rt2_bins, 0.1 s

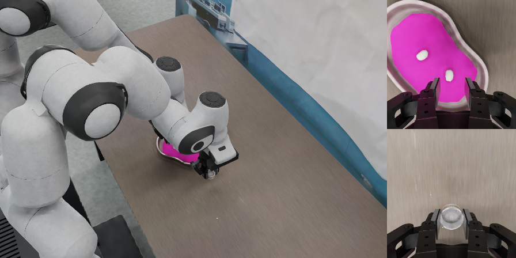R 473 -126 66, 1 -1 -100, -100 1 -1, 28. L 433 62 62, -1 0 -100, -100 5 1, 32. Camera 91 -727 1105, 31 57 -76, 88 -48 -1

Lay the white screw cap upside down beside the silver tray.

0 128 128 123 128 128 128 255 128 128 125 128 128 128 160
